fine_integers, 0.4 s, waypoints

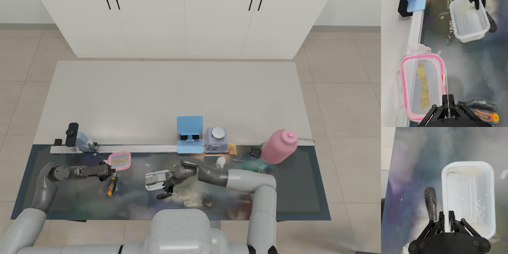R 287 111 76, -9 42 -90, 98 20 0, 8. L 354 355 129, 24 -64 -73, -97 -12 -20, 2. Camera 68 -9 1262, 42 -1 -91, 0 -100 1
28672,11128,7644,-17534,-21386,-3964,817,35353,35523,12904,19180,-18293,9437,173

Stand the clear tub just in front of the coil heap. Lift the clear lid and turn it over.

27673,13832,6835,-17496,-21345,-3973,0,34892,38698,13492,19025,-17926,9838,0
